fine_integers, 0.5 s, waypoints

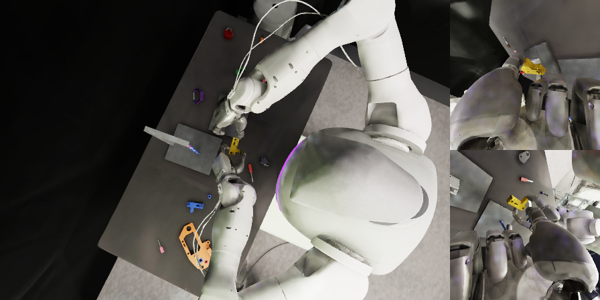R 390 -35 208, -34 20 -92, -94 -10 32, 50, tips -57 -57 202, -56 -117 202, -29 -70 100, -9 -76 95, 8 -85 85. L 347 13 140, -18 -62 -76, 94 10 -31, 41, tips -49 72 196, -48 123 196, -23 78 97, -4 79 90, 17 85 83. Camera 347 107 1089, 4 -9 -100, -90 -44 0
38993,-3451,20772,21911,-20458,-6029,5042,-5748,-5680,20203,-5580,-11691,20211,-2919,-7031,10011,-911,-7560,9519,843,-8506,8478,34713,1331,14032,17052,21228,-9308,4082,-4903,7224,19603,-4762,12348,19625,-2348,7772,9709,-366,7865,9046,1652,8526,8316

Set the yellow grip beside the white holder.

37920,-2749,17720,21907,-20443,-6038,5040,-5748,-5679,20203,-5580,-11691,20211,-2919,-7031,10011,-911,-7560,9520,843,-8506,8478,34700,1339,14022,17077,21234,-9306,0,-4898,7222,19604,-4758,12339,19624,-2348,7772,9709,-366,7865,9046,1652,8526,8316
